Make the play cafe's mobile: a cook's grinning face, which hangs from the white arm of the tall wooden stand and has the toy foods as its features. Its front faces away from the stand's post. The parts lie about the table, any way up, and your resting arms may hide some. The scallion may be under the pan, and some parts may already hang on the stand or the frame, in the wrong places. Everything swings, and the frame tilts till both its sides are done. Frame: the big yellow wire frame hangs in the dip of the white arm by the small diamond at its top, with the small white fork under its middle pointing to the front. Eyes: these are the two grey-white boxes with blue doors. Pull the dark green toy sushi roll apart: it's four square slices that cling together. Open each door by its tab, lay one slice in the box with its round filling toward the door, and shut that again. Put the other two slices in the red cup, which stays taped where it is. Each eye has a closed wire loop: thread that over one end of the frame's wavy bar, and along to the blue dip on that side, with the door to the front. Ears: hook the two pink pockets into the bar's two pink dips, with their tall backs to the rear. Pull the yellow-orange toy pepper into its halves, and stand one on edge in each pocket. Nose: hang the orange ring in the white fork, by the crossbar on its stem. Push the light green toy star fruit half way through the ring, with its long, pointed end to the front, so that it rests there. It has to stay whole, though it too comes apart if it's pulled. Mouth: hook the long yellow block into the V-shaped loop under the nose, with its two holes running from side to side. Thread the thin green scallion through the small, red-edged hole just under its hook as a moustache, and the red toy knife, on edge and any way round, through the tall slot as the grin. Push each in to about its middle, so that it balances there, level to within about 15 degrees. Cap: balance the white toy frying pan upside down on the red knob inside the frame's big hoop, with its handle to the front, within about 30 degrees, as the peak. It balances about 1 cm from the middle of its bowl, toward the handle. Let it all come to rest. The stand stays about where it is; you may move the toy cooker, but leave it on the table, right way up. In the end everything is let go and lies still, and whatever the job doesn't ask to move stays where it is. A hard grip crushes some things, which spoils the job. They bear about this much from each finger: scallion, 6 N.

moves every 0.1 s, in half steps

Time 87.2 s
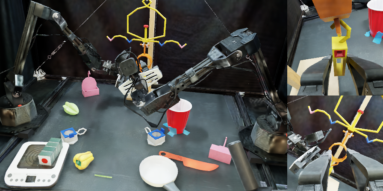C529 R499594482484474595588452501025 L509631515595526484479517404019

L506500506
L505500504
L505500504
L505500504
L504500502
L504498502
hold
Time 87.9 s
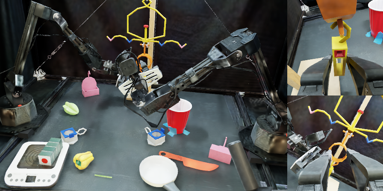C529 R499594482484474595588452501025 L510631515595525484479517404019

hold
hold
L497506495496502500490
L498510492492502502490
L498508492494500501490
L498506492494500501490
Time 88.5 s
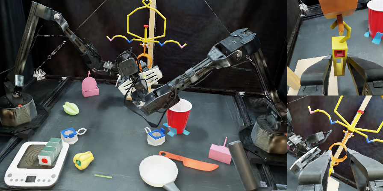C529 R499594482484474595588452501025 L510632515595525482478514403019

L498506492491500501490
L497508490489500502490
L497508490489500502490
L497508490489500504490
L497510490489500504490
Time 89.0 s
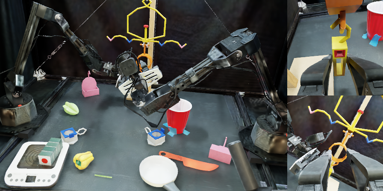C529 R499594482484474595588452501025 L510633514595525481479506402019

L497508490490502503490
L497508490492502502490
L498504492494502501490
L500502496
hold
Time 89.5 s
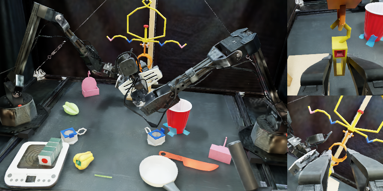C529 R499594482484474595588452501025 L509634512594526479478501402019

L500500496
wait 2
L499500498500500500522
L500500500500500500522
L499500498500500500518
hold
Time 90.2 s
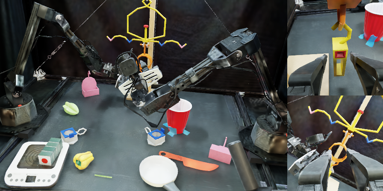C529 R499594482484474595588452501025 L509634512594525479478501402040

hold
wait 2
L479490508502498499500
L462482515
L464480518
L465482516
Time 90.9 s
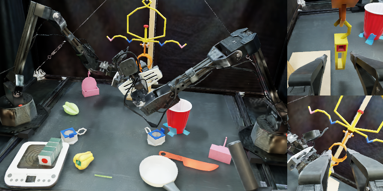C529 R499594482484474595588452501025 L505633514595525480479502402040

L466486508
L466488506
L469488506
L475490505
L479492503
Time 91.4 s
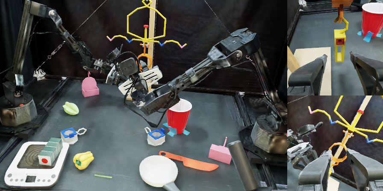C529 R499594482484474595588452501025 L499631516595525480479502402040

L479496500
L479498500
L480498498
L483498498500502500500
L489498502
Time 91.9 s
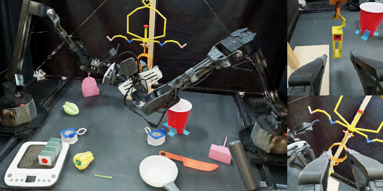C529 R499594482484474595588452501025 L496631515595525479478501402040

L494498501
hold
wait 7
R524480502496502498500 L500508477498494508500
R548462502495502499500 L500518452495490515500
R542466501 L503514454495492512500
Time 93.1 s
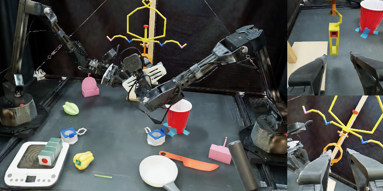C529 R504590483486475596588452501025 L494632512594529483482499402040

R546466499494500497500 L506518446495492515500
R552462498493500495500 L500522449495488519500
R563450498492500498500 L500526440494486522500
R544468495495498499500 L501520453496492516500
R545470497494498497500 L505518458496490516500
